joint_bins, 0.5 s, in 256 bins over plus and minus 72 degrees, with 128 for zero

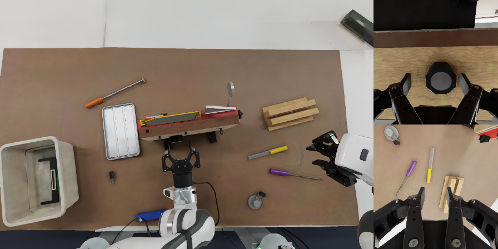R joints 15 -27 -9 -125 -2 105 -104, 438 -357 334, 8 3 -100, 91 39 9, 39. L joints -37 23 -28 -134 117 90 29, 482 27 124, 99 11 2, -11 99 3, 80. Camera 451 16 885, 13 -3 -99, -1 -100 3

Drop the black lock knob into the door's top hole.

128 128 128 128 128 128 128 115 135 88 124 112 100 172 145 127
